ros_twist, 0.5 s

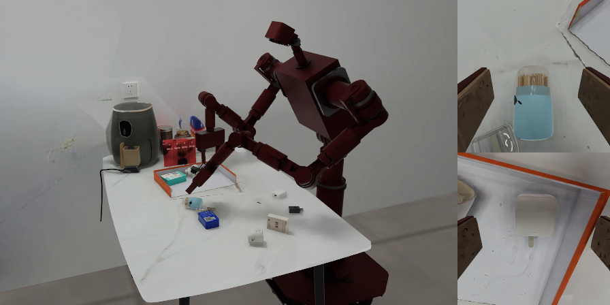R 382 -248 71, 0 0 -100, -94 -33 0, 74. L 563 77 91, 53 -36 -77, -56 -83 0, 58. Camera 986 1678 841, -32 -88 -34, -94 34 0

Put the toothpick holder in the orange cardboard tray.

right_twist: {linear: {x: -0.010, y: -0.045, z: 0.057}, angular: {x: -0.13, y: -0.12, z: 0.66}}
right_gripper: {position: 0.074}
left_twist: {linear: {x: 0.000, y: 0.000, z: 0.000}, angular: {x: 0.00, y: 0.00, z: 0.00}}
left_gripper: {position: 0.058}
